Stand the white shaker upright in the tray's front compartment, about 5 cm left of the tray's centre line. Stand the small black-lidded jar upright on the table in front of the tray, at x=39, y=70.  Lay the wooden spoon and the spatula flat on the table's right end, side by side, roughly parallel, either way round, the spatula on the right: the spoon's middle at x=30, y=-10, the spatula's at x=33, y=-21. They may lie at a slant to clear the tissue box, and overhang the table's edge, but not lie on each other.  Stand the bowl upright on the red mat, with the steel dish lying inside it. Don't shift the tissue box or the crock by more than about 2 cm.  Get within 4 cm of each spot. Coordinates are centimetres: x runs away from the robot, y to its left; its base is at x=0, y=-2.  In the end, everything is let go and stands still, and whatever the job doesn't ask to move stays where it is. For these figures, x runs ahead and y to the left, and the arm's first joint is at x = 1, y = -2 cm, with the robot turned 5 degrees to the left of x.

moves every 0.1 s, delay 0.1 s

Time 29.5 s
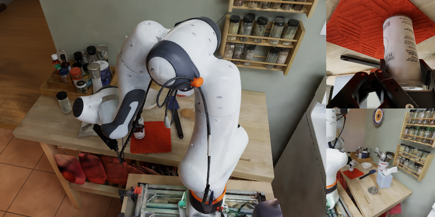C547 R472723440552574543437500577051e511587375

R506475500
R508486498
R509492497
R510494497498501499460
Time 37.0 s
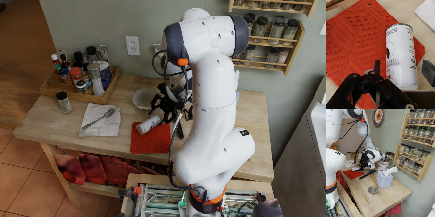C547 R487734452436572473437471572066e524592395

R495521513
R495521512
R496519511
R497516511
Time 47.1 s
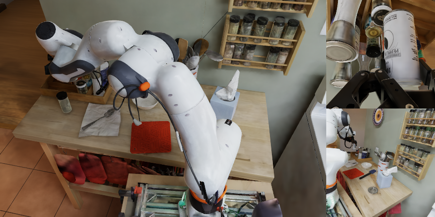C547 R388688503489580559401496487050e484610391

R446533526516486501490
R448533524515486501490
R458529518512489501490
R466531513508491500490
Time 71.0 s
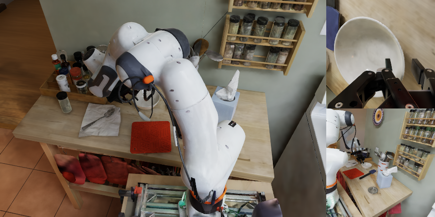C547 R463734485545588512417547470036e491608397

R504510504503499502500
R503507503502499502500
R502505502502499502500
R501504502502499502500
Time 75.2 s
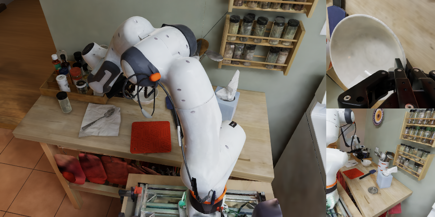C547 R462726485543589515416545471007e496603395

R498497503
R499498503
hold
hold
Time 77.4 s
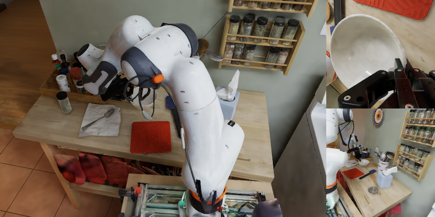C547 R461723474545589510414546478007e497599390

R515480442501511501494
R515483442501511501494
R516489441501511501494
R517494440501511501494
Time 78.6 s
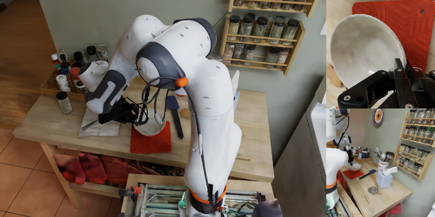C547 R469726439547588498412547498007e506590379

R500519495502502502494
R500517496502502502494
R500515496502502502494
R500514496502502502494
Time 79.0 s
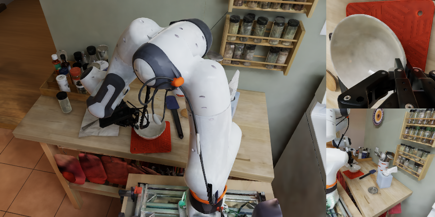C547 R469731439547588499412547499007e504591380

R501513496502502502494
R501512496502502502494
R501509496502502502494
R501506496502502502494
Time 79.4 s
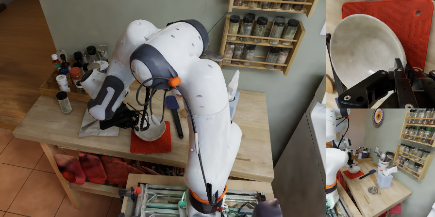C547 R469734438547588499412547499007e502592381

R501504497502502502494
R501503497502502502494
R502502497
R502501497
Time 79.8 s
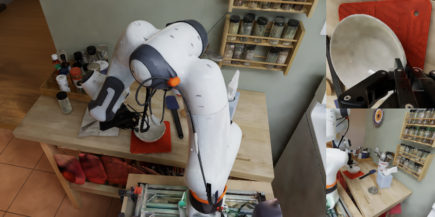C547 R469735438546589499411546500007e502593381

R502499499
R502498499
R502498499
R501498499
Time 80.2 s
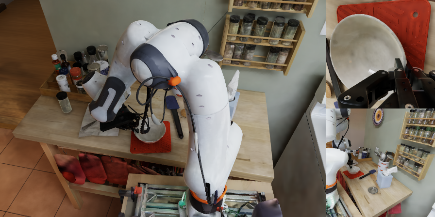C547 R469736438545589499411545501007e503593382

R501498500
R500498501
R500498502
hold
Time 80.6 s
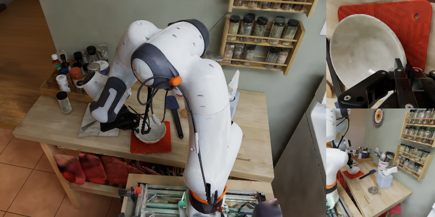C547 R470736437545589499411545501007e503592381

hold
hold
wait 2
R500500500500500499532
R500500500500500499532
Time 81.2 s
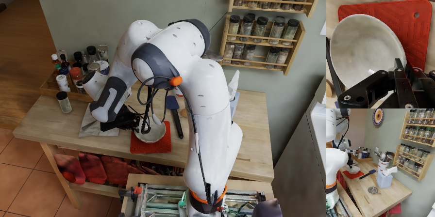C547 R470735437545589499411545501007e503592381

R500500500500500499530
R500501500500500499520
R500501499499500499511
hold
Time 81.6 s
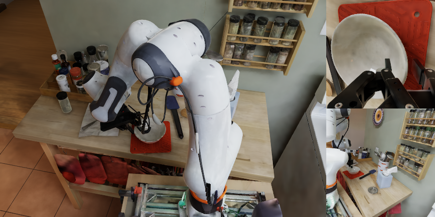C547 R469735438545589500411545501038e503592381

hold
hold
hold
hold
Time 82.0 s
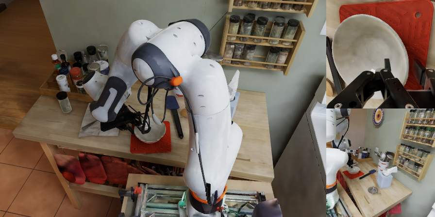C547 R470735438546589500411546501038e503592381

R498501500
R498502500
R498502500
R492489500
R485475499
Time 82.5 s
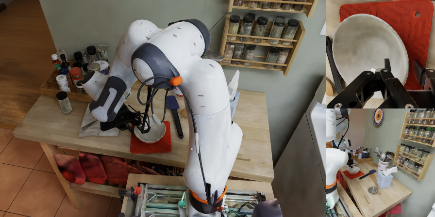C547 R470735438546589500411546501038e503592381

R479462499
R476454498
R483463497
R491476497
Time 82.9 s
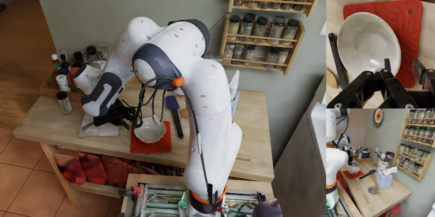C547 R465728438547588500412547501038e504591380

R499489497
R503496497
R503498497
R502498497
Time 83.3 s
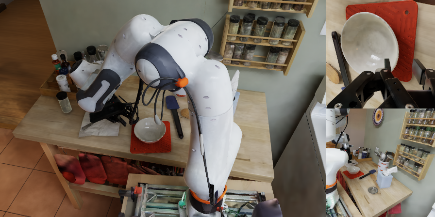C547 R462722438547588500412547501038e505590378

R503498498
R503498498
R503498499
R503498499
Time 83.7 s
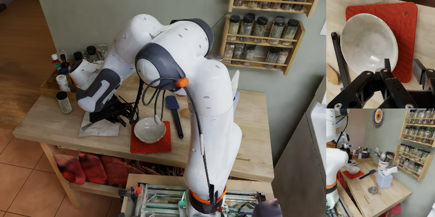C547 R462722438546589499411546501038e505590378

R503499500
hold
hold
hold
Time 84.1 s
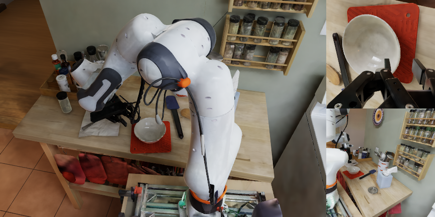C547 R463722437546589499411546501038e506590378

R499502501
R498501501
R498501501
R498501501
R498501501
R498501501
R498501501
R498501501
R498501501
R498501501
R499501501
R502501503500501501500e501500501
R513501509500503501500e506499503
R529501517500506502500e513497505
R548501525499510503500e522494506
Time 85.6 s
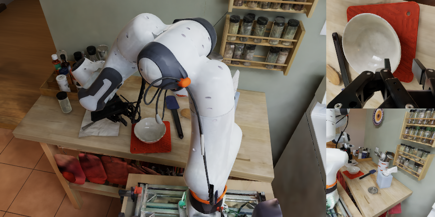C547 R464722439545589498411545502038e507589378

R567500530499513504500e531492505
R583498531499515505500e539489502
R596496527500517505500e545487496
R605495520501518505500e547486489
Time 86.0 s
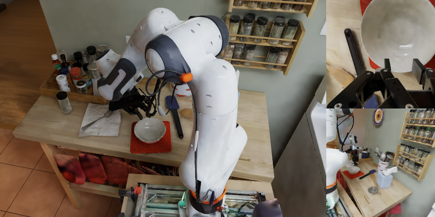C547 R483723449542590490411543515038e514588381

R610495511502519505500e547486481
R612495501504519505500e543487474
R610495491504519504500e538487468
R605495482505519503500e532489464
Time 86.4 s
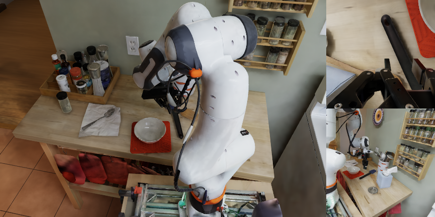C547 R517723455533593482414537535038e527585380

R598495474505518502500e525490462
R589496470505516502500e518492462
R576496467504514501500e511493464
R561496468504511500500e505495468
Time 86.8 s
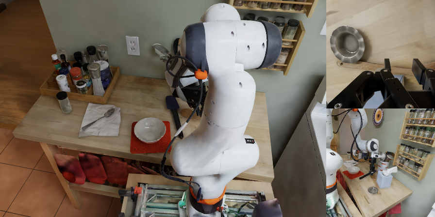C547 R547723449525594479422533553038e535583372

R545496472503508499500e501496473
R528497480503505498500e499497479
R514497488502502498500e498498485
R505497493
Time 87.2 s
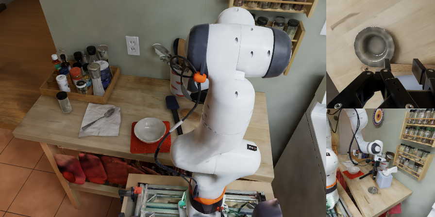C547 R561723442521595478428530562038e536582366

R502497496
R502497497
R503497498
R503498498
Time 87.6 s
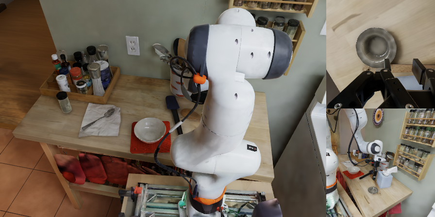C547 R562723441521595479428530563038e536582365

R503498498
R502498498
hold
hold
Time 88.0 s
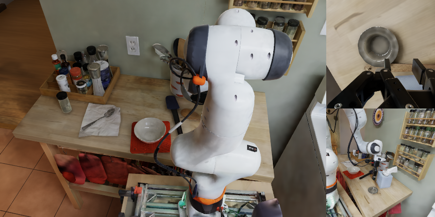C547 R562722440523595479427531562038e536582364

hold
hold
hold
hold
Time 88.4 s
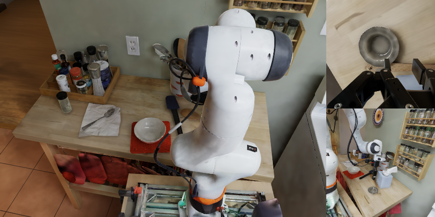C547 R562722440523595480428531562038e536582364

R503516498
R506529495
R507539493
R506536494
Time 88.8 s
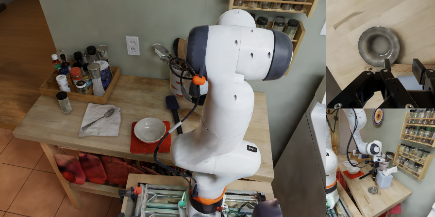C547 R563725439524595481428531562038e536582365

R506533496
R507529498
R508526499
R508523498
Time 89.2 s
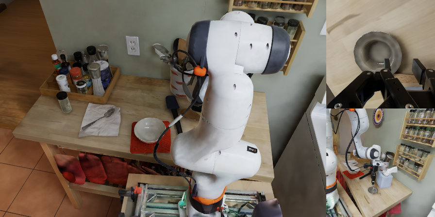C547 R564733437524595481428531562038e538583372

R507520498
R506518499
R506516499
R506515499
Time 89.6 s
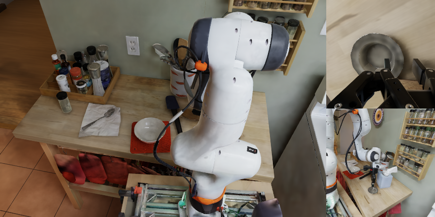C547 R565738436524595480428531562038e539584376

R507515499
R507514499
R506511500
R505508500
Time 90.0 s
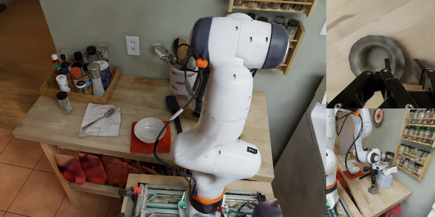C547 R566741436523595480428531562038e540585379

R505506501
R505505501
R505505501
R504505502
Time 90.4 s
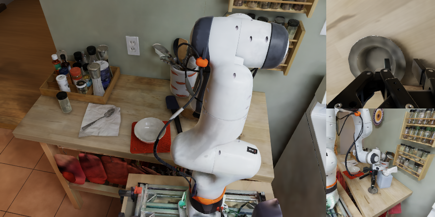C547 R566741436523595480428531562038e540585380

R503503502
R501502503
R500501503
R499500502
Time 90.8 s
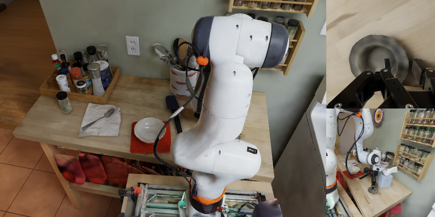C547 R567743436523595480428531562038e541586381

hold
hold
hold
hold
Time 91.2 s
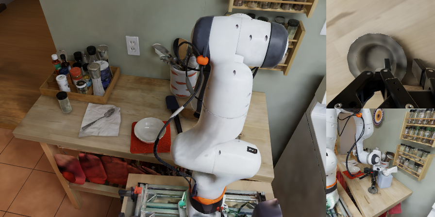C547 R567743436523595480428531562038e541586382

hold
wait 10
R500499499500500500462
R500499499500500500462
R500499499500500500465
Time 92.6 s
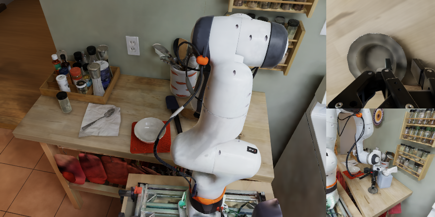C547 R567743436523595480428531562031e541586382

R500499499500500500475
R500499499500500500484
R500499499500500500484
R500499499500500500484
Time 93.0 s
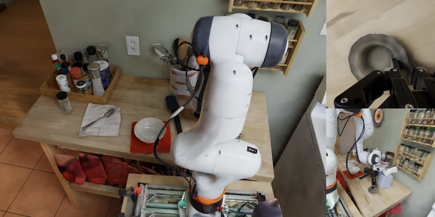C547 R567743436523595480428531562017e541586382

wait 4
R497476502
R494454505
R493456505
R493466505
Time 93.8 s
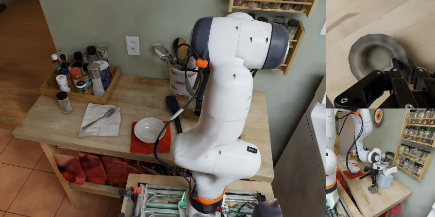C547 R567737436523595479429531563017e540585378

R494482502
R495496498
R495502498
R496503499
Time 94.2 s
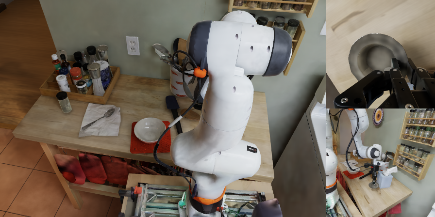C547 R566731437524595481429531563017e538583369

R498501501
R500501502
R502501502
R502501502
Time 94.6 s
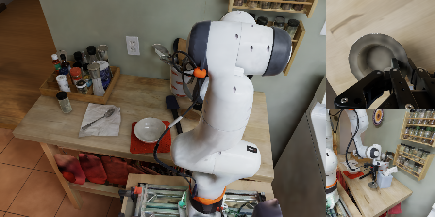C547 R565731437523595480428531562017e538583370

R503501502
R502501502
R502501502
R501501503
R501500502
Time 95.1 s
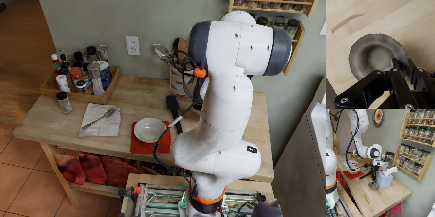C547 R565731437523595480428531562017e538583370

hold
hold
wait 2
R485496499500497500490
R471493498500493500490
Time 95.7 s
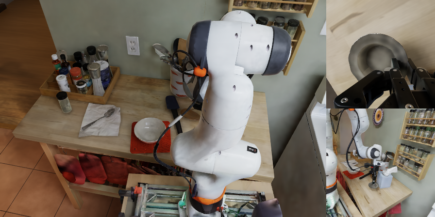C547 R565731437523595480428531562017e537583370

R458489497500491500490
R463489496500492499490
R461486494501492499490
R460485492502492499490
